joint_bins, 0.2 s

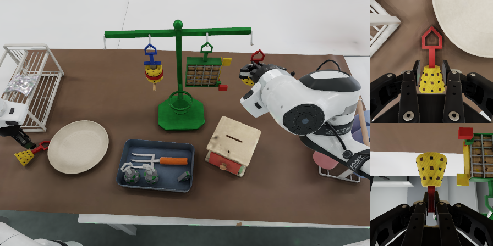R joints 17 -23 2 -141 -87 166 -83, 539 -200 309, 88 5 -47, -5 100 1, 13. L joints -28 -27 48 -151 25 130 45, 368 578 71, 0 0 -100, -65 -76 0, 38. Camera -14 -2 856, 52 2 -85, 3 -100 0

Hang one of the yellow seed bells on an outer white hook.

127 129 129 129 124 127 132 0 128 128 128 128 128 128 128 111
